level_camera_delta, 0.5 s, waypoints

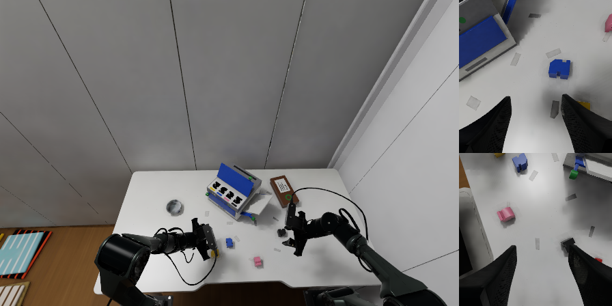R 238 817 306, -44 88 15, 31 0 95, 58. L -58 898 332, 58 72 39, 37 19 -91, 53. Camera 985, 1 74 67, 100 -2 0

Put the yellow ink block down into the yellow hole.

R500500500500501500500 L495532448478522499499
